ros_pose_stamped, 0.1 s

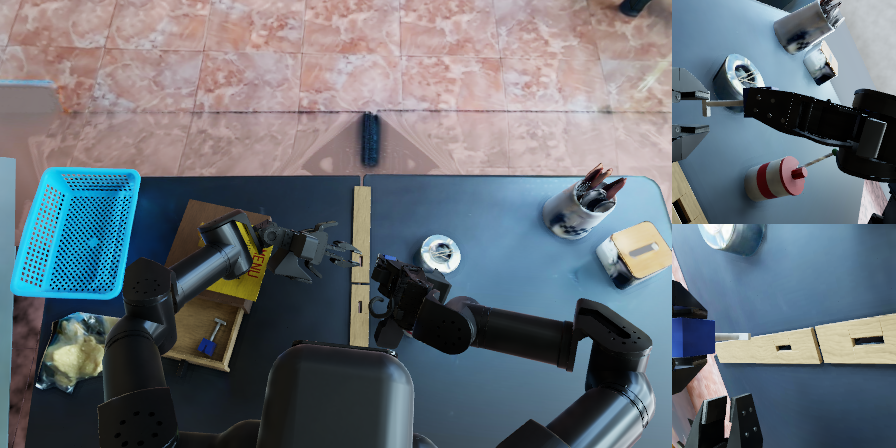R 442 -94 139, 64 20 -74, 4 96 29, 26. L 458 -19 119, -3 -91 -40, -90 21 -39, 19. Camera 40 -1 1257, 40 2 -92, 8 -100 1
right_pose: {position: {x: 0.4421, y: -0.0941, z: 0.1392}, orientation: {x: 0.071, y: 0.931, z: 0.131, w: 0.334}}
right_gripper: {position: 0.0255}
left_pose: {position: {x: 0.4576, y: -0.0186, z: 0.1188}, orientation: {x: 0.434, y: -0.716, z: 0.457, w: 0.300}}
left_gripper: {position: 0.0191}

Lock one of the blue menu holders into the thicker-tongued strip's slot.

right_pose: {position: {x: 0.4467, y: -0.0839, z: 0.1376}, orientation: {x: 0.057, y: 0.935, z: 0.120, w: 0.329}}
right_gripper: {position: 0.0000}
left_pose: {position: {x: 0.4471, y: 0.0051, z: 0.1241}, orientation: {x: 0.402, y: -0.752, z: 0.438, w: 0.286}}
left_gripper: {position: 0.0203}
